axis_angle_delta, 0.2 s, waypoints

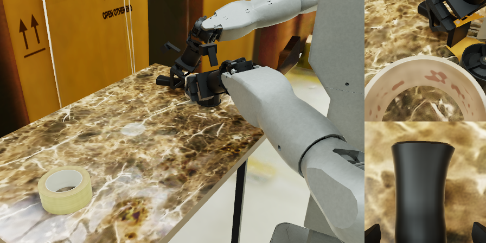R 586 -195 37, 45 4 -89, 8 -100 -1, 75. L 428 -19 121, 71 -51 -49, -59 -81 -1, 83. Camera 53 883 569, 37 -78 -50, -90 -43 -1

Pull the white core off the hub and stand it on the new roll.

right position: 0.0 0.0 0.1; rotation: 0.51 0.14 0.85 0.2; gripper: 7.6
left position: -0.6 2.7 -0.3; rotation: -0.02 0.11 0.99 4.3; gripper: 4.2
